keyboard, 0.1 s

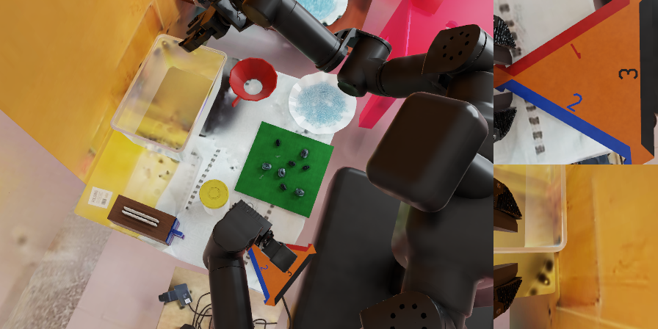R -158 1153 725, -65 75 10, 32 16 93, 34. L 5 1304 212, 0 100 1, -64 0 -77, 30. Camera 1317, 0 95 31, 100 0 0

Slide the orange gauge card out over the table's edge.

R> x1 L> s1 z15
